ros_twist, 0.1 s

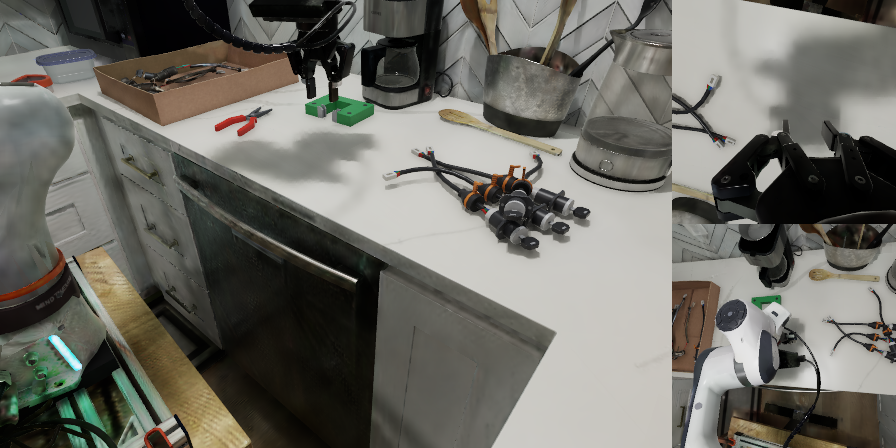R 546 7 125, 0 -7 -100, -25 97 -6, 42. Camera 37 -607 392, 54 61 -58, 75 -67 -2

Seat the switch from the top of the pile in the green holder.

twist: {linear: {x: 0.023, y: -0.123, z: 0.001}, angular: {x: 0.04, y: 0.00, z: 0.08}}
gripper: {position: 0.042}
